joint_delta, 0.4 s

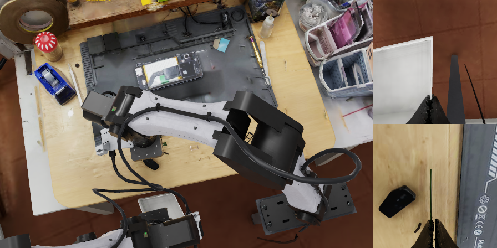R joints 55 118 86 -59 0 -33, 219 71 37, -1 -1 -100, 100 -6 -1, 5. L joints -87 72 15 -24 -9 3, 31 85 -38, 15 -14 -98, -99 0 -15, 2. Camera -3 -2 868, 29 -2 -96, -23 -97 -5

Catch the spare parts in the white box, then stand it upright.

R500500500500500500496 L503486504509494504498
